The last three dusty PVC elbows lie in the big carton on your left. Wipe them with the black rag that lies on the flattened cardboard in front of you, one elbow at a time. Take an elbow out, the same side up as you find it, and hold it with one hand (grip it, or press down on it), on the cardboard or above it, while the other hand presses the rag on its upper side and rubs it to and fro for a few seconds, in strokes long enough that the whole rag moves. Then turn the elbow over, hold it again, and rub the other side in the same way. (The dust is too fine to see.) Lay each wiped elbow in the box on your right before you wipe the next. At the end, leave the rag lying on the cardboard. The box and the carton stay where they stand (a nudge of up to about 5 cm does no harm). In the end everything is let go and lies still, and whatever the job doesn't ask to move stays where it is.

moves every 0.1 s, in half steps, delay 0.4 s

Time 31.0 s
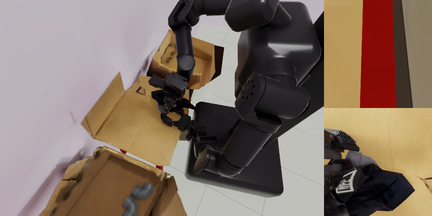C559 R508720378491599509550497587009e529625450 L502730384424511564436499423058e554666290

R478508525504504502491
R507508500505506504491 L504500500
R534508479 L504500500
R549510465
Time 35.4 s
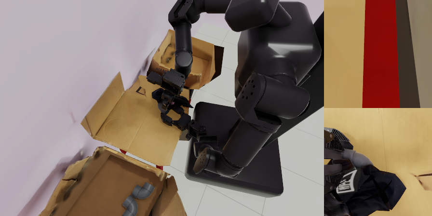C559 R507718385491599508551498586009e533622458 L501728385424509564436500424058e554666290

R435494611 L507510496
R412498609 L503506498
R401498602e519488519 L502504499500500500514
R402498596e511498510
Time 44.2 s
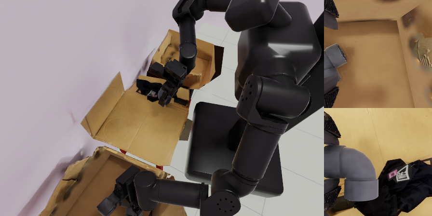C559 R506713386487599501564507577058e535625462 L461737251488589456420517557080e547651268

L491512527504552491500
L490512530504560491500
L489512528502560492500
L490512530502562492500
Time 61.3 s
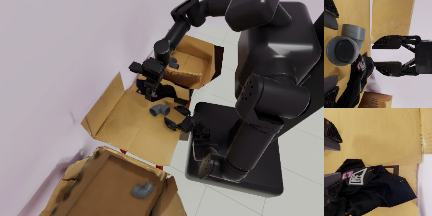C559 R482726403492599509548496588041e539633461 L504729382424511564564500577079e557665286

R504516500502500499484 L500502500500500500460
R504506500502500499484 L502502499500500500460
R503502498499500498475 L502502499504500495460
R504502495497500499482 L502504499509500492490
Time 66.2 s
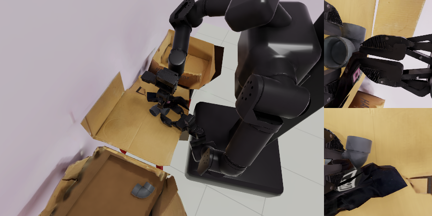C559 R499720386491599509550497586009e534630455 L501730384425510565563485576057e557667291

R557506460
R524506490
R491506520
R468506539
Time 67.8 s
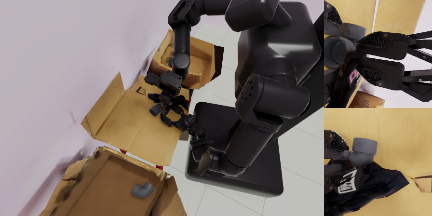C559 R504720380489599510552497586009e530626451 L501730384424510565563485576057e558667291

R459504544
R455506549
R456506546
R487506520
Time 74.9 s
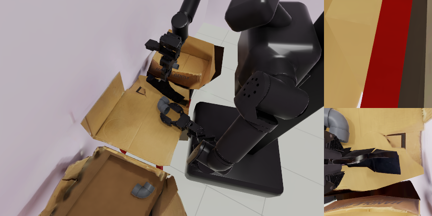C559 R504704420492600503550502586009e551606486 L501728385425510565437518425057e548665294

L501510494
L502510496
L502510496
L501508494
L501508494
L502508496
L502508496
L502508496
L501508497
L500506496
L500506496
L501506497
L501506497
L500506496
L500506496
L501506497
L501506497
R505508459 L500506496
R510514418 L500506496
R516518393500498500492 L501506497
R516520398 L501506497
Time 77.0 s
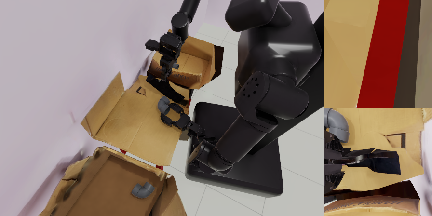C559 R504704420492600503550502586009e549607484 L502729384425510565437518424057e549666295

R516520398499498503492 L500506496
R513520400 L500506496
R509526412502500499492 L500506496
R499532427504500500492 L501506497
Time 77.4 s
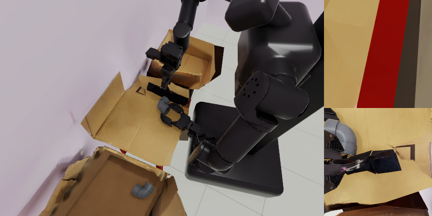C559 R505708403491600504551501586009e540612475 L502729384425510565437518424057e549666295

R489542453507500500492 L501506497
R485548472511500498492 L500506496
R489542490506502499492 L500506496
R496530498 L500506496
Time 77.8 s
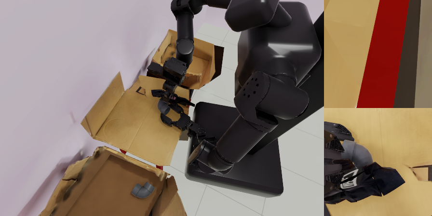C559 R507712386490599505550501586009e532618462 L502729384425510565437519424057e549666295

R489518509 L501506497
R476510522 L499500498
R461506536
R450506548
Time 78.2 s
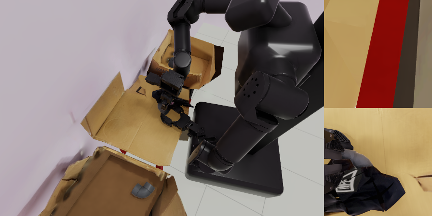C559 R505720381491599509550497586009e529623452 L502729384425511565437518424057e549666295

R482506523
R511508495
R536508475
R549508465
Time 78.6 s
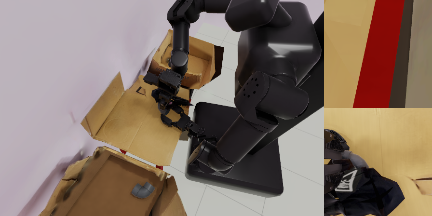C559 R501720384492599507549498587009e529622453 L502730384425511565437518424057e549666294

R557508460 L498496501
R560508460500496496492 L497496502
R530506484500496496492 L497496502
R499506510499496494492 L497496502
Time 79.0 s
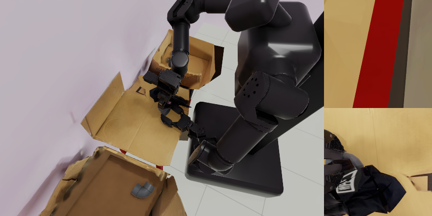C559 R502720382489599510552498585009e529623452 L502730384425511565437517424057e549665294

R474506530 L497496502
R460504542 L497496502
R453504549
R451506550
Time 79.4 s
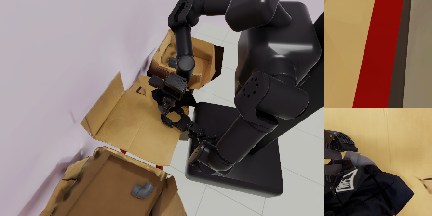C559 R507720378490599509550497586009e529625449 L502730384425512565437517424057e549665294

R482506521 L504498502
R515506493
R538508474 L504500502
R552508463 L504500502
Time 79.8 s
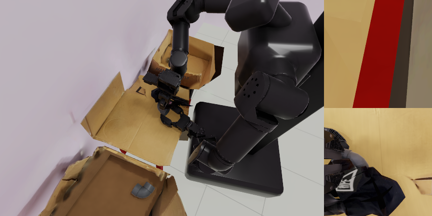C559 R501720384492599508549497587009e529622453 L501730384424512564438518424057e549665294

R557508460 L502498503
R560508460
R528506487
R495506515
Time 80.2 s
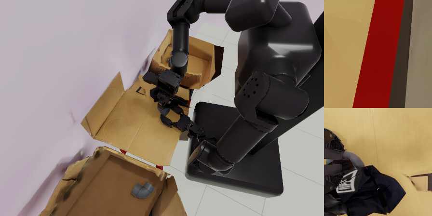C559 R502720383490599510552497585009e529623452 L502730383424511564438518424057e549666294

R474506533
R458504543
R451506550
R449506551504504502492
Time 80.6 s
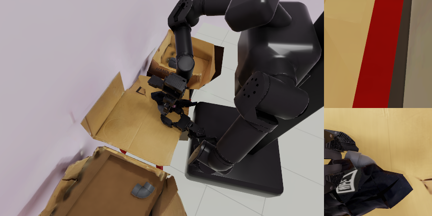C559 R507720378491599509550497587009e529625449 L502730384425511565438518424057e549666294

R482506521
R513506494502504503492
R536508475
R550508464
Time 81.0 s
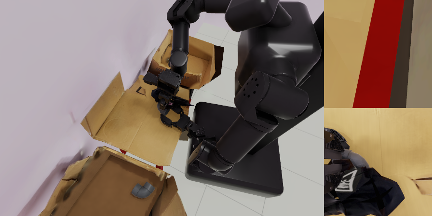C559 R501720384492599508549497587009e529622453 L501730384424511565438517424057e549665294

R558508457
R562508459
R531506485499498494492 L496500500
R499506510499496494492 L496500500
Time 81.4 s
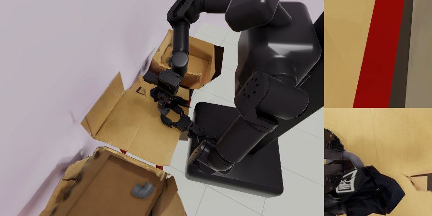C559 R502720382489599510552497586009e529623452 L502730384425511565437518424057e549665294

R474506530 L496498500
R460504542
R453506549
R451508550504504502492
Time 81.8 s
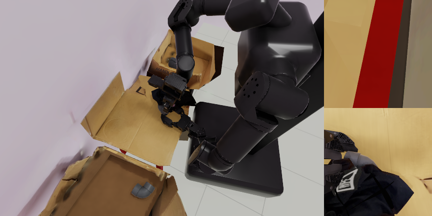C559 R507720378491599508550497587009e529624450 L502730384425511565437518424057e549666294

R482506521
R511506495502506503492
R536508478 L503502498
R550508466 L504502500
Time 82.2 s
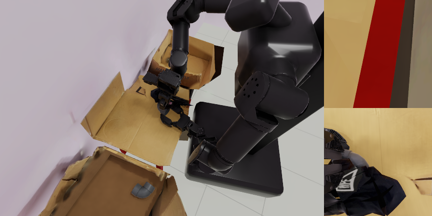C559 R501720384492599508548497587009e529622453 L501730384424511564438518424057e549666294

R543508471500496496492
R528510485500496496492
R518508496
R517508497 L496500500
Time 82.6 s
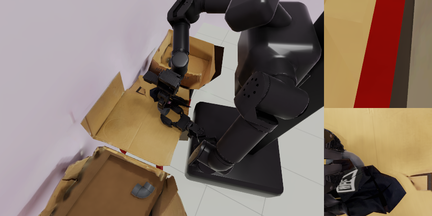C559 R501720383489599510552497585009e529623452 L502730384424511565438518424057e549665294

R517508497 L496500500
R515508498
R514508496
R514508496
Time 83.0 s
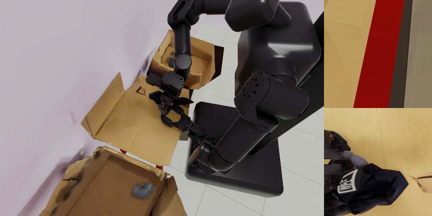C559 R504720380489599510551497586009e529624451 L502730384425511565437518424057e549666294

R516508495
R516508495
R516508495
R517508497
R517508497
R521488518498498497492
R525470541493498497492
R524468579491500501492 L501502497
R519474602489502502492 L508510495
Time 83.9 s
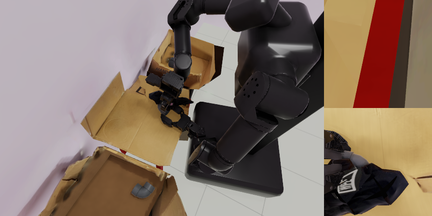C559 R504720381489599510552497586009e530623452 L502730384425511565437518424057e549666294

R499486616494502501492 L511510495
R476492616 L510508496
R442496612 L505506497
R418498606e535480537 L503504498
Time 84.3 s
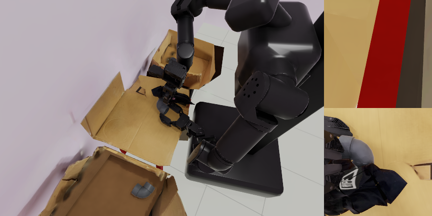C559 R509715395490599504552502585009e536618467 L501729384424510565438518424057e549665295

R404496600e521488522 L502502499500500500514
R406500592 L500502500500500500505
R428512540 L500500500500500500521
R441520492 L500500500500500500518
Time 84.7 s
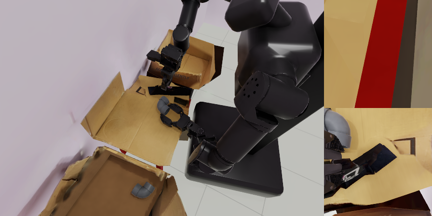C559 R500715418490599503551503586008e545612480 L502729384424511565438518424057e549666294

R467534436 L519486486500500500514
R478542419 L535474469500500500507
R487550419e470556441 L516458454508500483500
R490556431e479558444 L489446448517500463500
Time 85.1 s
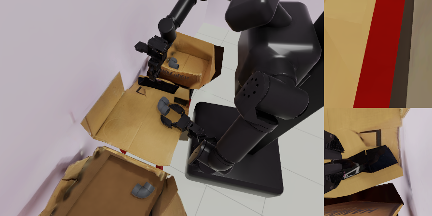C559 R485717427489599503552503585008e544613479 L502729384425511565437518424073e549665292

R494562442 L448426440527498445500
R496564448 L429424439532498435500
R496538474 L447442460521498458500
R500512493500500500514 L451448462525486456500
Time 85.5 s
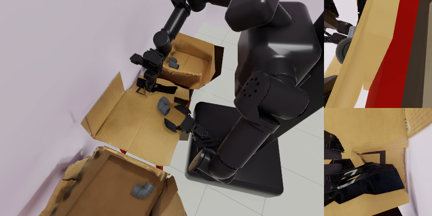C559 R481724413488599503551503586008e537619469 L506723377426515565440527425080e547660284

R500502500500500500508 L444448460536478437500
R500500500500500500520 L426440454544462435500
R500498500500500500516 L426440461546450438500
R510470489500500500523 L436448469545448436500
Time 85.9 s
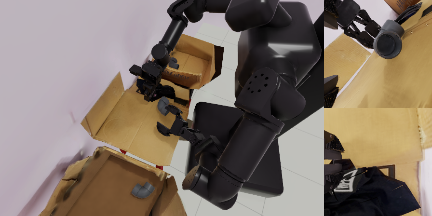C559 R480733405489599503552503585009e534626460 L494711366433532568463565433080e538640263

R521440480500500500517 L436452469543452440500
R512452481498500501511 L454460484526470467500
R519458474497500502515e510500515 L453462482525470468500
R517474485498502501512e510506513 L473480486521478473500
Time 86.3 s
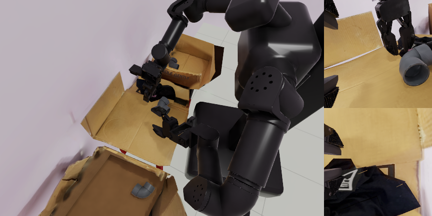C559 R481732405490599504552502585031e535625461 L481703357432546557521587455080e539628255

R528466469497502499509 L455462481526472470500
R520476483 L473478486520478471500
R538474462497504502511 L460470459519466469500
R555472452497510502510 L469486432521450454500
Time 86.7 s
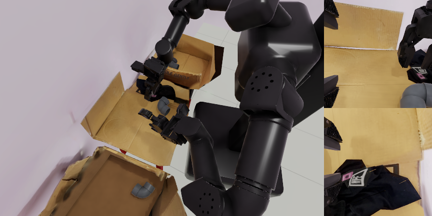C559 R484724402489599503553503585046e536624464 L474698353433554551550584478080e539623252

R577470431496510500516 L473494389507440455500
R578470428496512500512 L488508368496438460500
R579470427496510500517 L498518357495438458500
R580474431496510500512 L498520357497438457500
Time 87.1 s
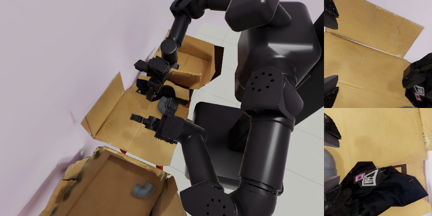C559 R491718395488599503557504582058e537625464 L469696344439566543576564509080e540617249

R551486457497506499508 L495518352502438458500
R523496483e482480486 L499520355510438459500
Re480468494 L498524350512438459500
R494496501 L499526355515438460500
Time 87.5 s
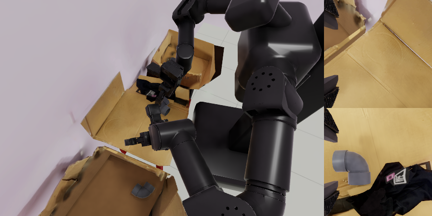C559 R505711382487599502565507576075e536628460 L470701316451586515581538544080e541611247

L498544383511450469500
L496562411508462479500
Re485474495 L502594458506480487500
Re484470493 L500614481501492494500
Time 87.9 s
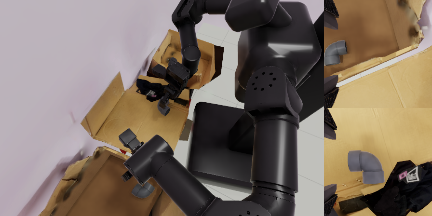C559 R508711380488599502566507575079e533627457 L471707287476597508561509578080e542608246

R494494501 L506624501
L506626501
L506576501
L507526500
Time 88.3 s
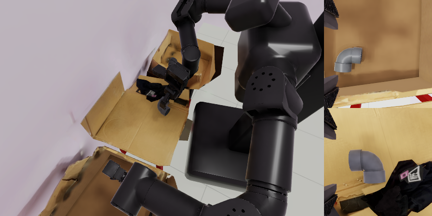C559 R508711380487599502565507575079e532625457 L469723276484598508547500588080e540613249

L495498496
L496498498
hold
hold
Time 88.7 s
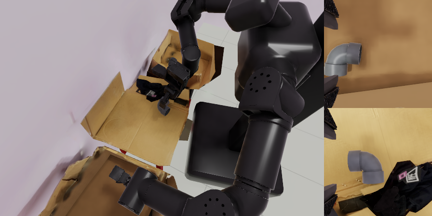C559 R508711380488599502565507575079e532624456 L471739276485599508547500588080e537622253

hold
R494536501500498500500 L494536506500506500500
R488572503500496500500 L489572512500512500500
R491592508501496497500 L495594522501514497500
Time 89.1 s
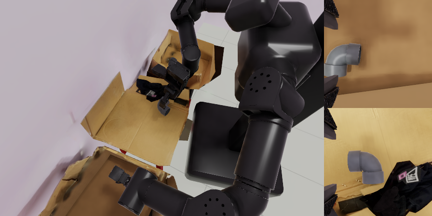C559 R508711380487599502565507575079e532624456 L470739276485598508547500588080e536623254

R491592508502496499500 L496594519499514498500
R493576507 L497576511499508498500
R497560507e518538491 L501560509
R498536504502500499485e517530497 L501534502500500500473
R502522503501502497485 L505516504500500500473
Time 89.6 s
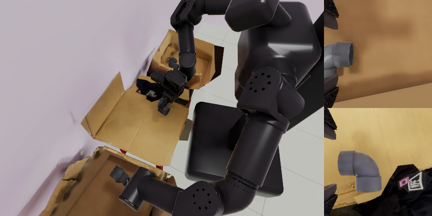C559 R505726380487599501563508578079e533629454 L466754278485598510555500584080e532630260

R499508503499500498460 L507506500499500498460
R500502500499500498460 L506504501499500498460
R501502502500500500460 L506504501501502497460
R499502503500500500460 L506504501502502499460
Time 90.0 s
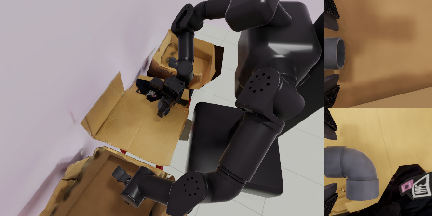C559 R505734381487599502562507578070e535634452 L466762279485598510556500583064e530636266

R501486506500500500460 L506478501500500500460
R503472508500500500460 L507454500
R500440512 L502424496
R499418517e504474537 L498408497
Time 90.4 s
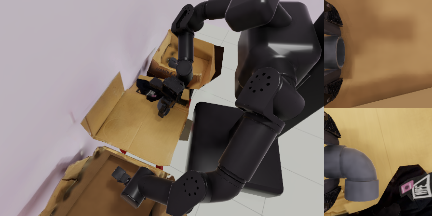C559 R505734380487599501562507578058e535634453 L466762279485598510556500583058e530636265

R496410517e504468540 L498404497
R501412513 L499404498
R498444508 L497442499
R496478500 L494478501
